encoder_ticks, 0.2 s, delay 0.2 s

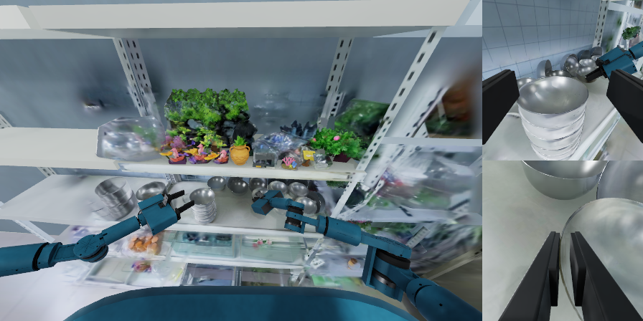R joints 142 -80 12 82 19 -48 -143, 610 -75 47, 62 45 -64, 66 -75 11, 8. L joints -107 -33 165 -124 77 27 -114, 471 230 222, 70 -70 -14, -70 -71 1, 72. Torso joints 410. Base. Camera 58 1 712, 81 0 -58, 1 -100 0
3658,1141,2187,2979,2266,1503,421,8,833,1676,3930,642,2919,2359,754,72,410,0,0,2048

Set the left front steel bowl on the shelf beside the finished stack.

3659,1141,2187,2986,2268,1492,421,0,833,1676,3930,642,2919,2359,754,72,410,0,0,2048
